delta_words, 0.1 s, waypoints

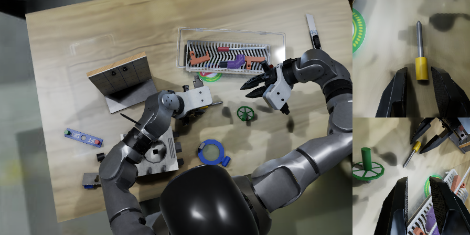R 179 840 209, -74 64 -18, -60 -53 59, 21. L 72 919 187, 62 77 13, 23 -1 -97, 24. Camera 931, 0 99 17, 100 0 0

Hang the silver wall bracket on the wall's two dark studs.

R right 2 away 2 tipaway 0 open 1 L left 2 up 2 near 2 tipleft 2 open 1
